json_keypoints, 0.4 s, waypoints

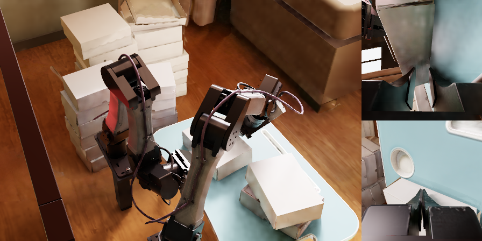R 359 96 308, 20 52 -83, 17 -86 -49, 0. L 194 79 280, 96 6 -29, -29 -2 -96, 25. Camera -263 -744 1341, 32 64 -69, 89 -45 0
{"right": {"points": [335.1, 34.3, 407.9, 357.7, 104.7, 313.0, 361.2, 87.6, 303.2]}, "left": {"points": [79.3, 71.7, 314.9, 187.5, 78.5, 258.9, 200.4, 79.3, 301.8]}}

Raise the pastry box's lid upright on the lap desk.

{"right": {"points": [334.1, 33.0, 399.8, 353.6, 102.2, 303.2, 357.1, 85.0, 293.6]}, "left": {"points": [75.6, 72.7, 326.8, 182.3, 79.6, 264.9, 198.7, 80.1, 320.6]}}
